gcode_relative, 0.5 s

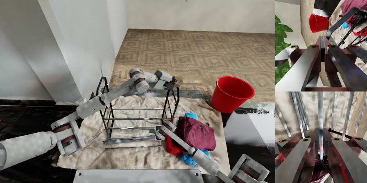R 594 -137 173, 56 -8 -82, 83 -2 56, 8. L 654 -215 560, 40 -73 -55, -26 49 -83, 0. Base. Camera 113 1 1051, 71 0 -71, 0 -100 0

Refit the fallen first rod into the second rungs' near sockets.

T1 G91 G1 X0.3 Y-3.8 Z-0.6 A-0.2 B0.0 C0.0 S0.0
T2 G91 G1 X0.5 Y0.5 Z0.2
